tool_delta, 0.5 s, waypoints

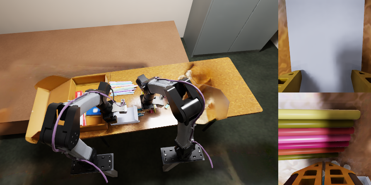R 18 831 410, -14 99 -5, 16 -3 -99, 0. L -155 813 360, 31 95 2, 9 -1 -100, 60. Camera 854, -2 85 53, 100 2 0

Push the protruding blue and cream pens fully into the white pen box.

R479493509502490501500 L497502502500499500501
